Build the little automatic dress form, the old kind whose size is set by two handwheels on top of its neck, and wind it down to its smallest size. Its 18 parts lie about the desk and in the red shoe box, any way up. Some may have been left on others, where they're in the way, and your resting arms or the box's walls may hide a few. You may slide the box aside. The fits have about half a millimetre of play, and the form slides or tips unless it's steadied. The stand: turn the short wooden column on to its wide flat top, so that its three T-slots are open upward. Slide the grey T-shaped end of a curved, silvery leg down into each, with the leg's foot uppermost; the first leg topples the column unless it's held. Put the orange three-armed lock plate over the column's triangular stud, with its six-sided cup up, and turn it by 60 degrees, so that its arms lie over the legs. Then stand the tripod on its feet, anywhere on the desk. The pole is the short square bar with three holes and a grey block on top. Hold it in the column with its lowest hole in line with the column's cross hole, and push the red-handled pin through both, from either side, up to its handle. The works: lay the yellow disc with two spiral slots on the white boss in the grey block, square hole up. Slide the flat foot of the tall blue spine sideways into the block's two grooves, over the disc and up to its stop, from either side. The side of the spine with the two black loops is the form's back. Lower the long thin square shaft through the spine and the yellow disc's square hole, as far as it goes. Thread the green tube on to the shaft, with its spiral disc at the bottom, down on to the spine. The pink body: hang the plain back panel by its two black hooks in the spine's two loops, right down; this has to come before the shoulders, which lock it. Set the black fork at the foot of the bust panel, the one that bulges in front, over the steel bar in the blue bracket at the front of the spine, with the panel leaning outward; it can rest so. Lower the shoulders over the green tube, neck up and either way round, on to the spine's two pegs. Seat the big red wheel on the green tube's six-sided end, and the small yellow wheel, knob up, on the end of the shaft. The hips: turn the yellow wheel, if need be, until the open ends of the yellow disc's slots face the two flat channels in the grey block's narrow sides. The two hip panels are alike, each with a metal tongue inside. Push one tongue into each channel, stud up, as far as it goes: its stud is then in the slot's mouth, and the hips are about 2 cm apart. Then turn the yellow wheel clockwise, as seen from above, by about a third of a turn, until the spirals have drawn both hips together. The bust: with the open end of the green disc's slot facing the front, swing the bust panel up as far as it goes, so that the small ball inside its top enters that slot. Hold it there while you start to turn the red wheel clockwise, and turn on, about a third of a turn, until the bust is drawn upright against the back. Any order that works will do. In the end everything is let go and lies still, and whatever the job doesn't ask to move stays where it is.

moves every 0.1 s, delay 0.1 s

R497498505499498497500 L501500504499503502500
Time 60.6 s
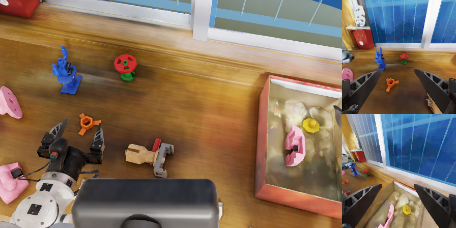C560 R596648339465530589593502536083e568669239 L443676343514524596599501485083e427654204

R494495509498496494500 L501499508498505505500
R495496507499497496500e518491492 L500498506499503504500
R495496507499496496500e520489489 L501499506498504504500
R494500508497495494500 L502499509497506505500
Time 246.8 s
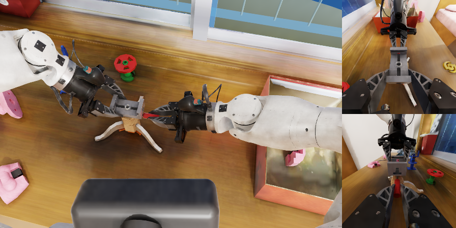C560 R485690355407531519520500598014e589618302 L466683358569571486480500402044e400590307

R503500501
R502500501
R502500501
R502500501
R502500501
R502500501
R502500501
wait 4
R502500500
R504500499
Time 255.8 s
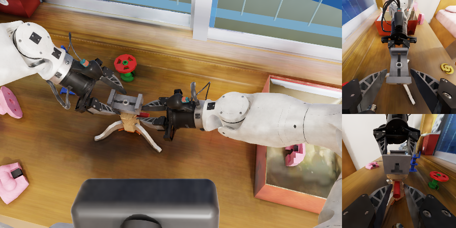C560 R478689356407531519520499598030e585619305 L466677358570571486480500402060e398587305

L492492502
R502500499 L491492503
R503499499 L490490503
R505499500 L489488503
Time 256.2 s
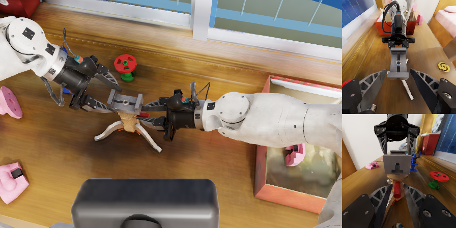C560 R478689356407531519520499598030e585619305 L463674359569571486480500402060e397586303

R505498500 L489488503
R505498500 L489489503
R506497500 L492491497501501501518
R508497500 L496492491501502501518
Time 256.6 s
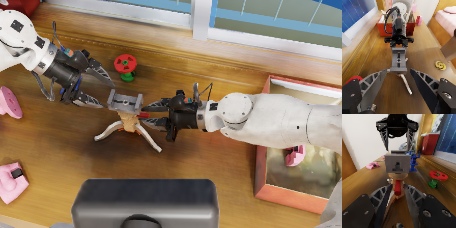C560 R480689355407531519520500598030e586618304 L458670359569571486480500402064e396584301

R509496500 L499493486500503501510
R509496500 L498493486500504501500
R508496500 L498493486501504501500
R508497500 L499493487501503501500
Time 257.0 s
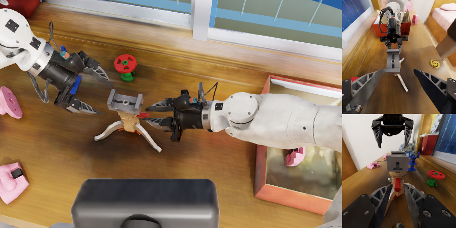C560 R483688355407531519520500598030e589617303 L457667354567573483475501403078e394582298

R508497499 L501496486500503501500
R508497499 L502498485501504501500
R508496500 L502500485501504501500
R508496500 L502500485501503501500
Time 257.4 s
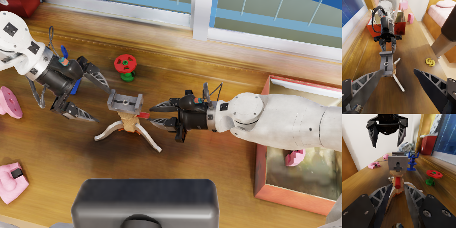C560 R485687354407531519520500598030e590616301 L457666349564574481470501405078e392580295

R508496500 L502500485501503501500
R508497500 L502500485500503501500
R508497500 L502500486500503501500
R506497500 L502500489501503501500
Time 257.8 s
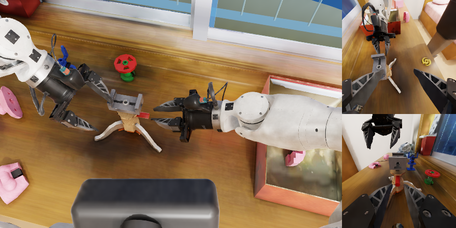C560 R488686354407531519520500598030e592615300 L458666343562576478465502406078e390579293

R503498500 L502501489501503501500
L502503487501503501500
L502504485500503501500
R501499501 L502504485500503501500
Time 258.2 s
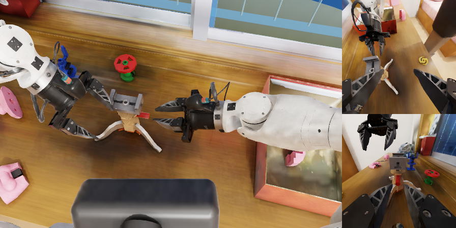C560 R489686353407531519520500598030e593615299 L458668338559577476461502408078e389578291

R502499501 L502504486501503501500
L503504486501503501500
L503503486501503501500
L502502489500503501500
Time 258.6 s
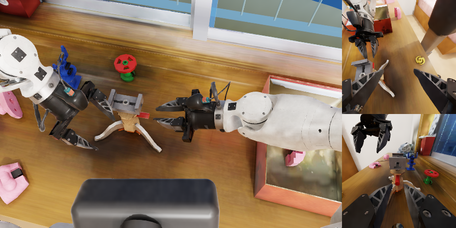C560 R489686354407531519520499598030e593615299 L459670332556579475456502410078e388578289

L502504489500503501500
L502507488501503501500
L502507487501503501500
L502506487500503501500
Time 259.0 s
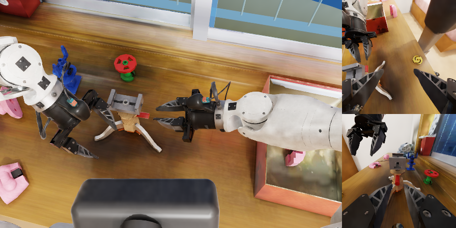C560 R489686354407531519520499598030e593615299 L459672327553580473452502412078e388578288

L502506487500503501500
L502507487501503501500
L502507487501503501500
L502505490
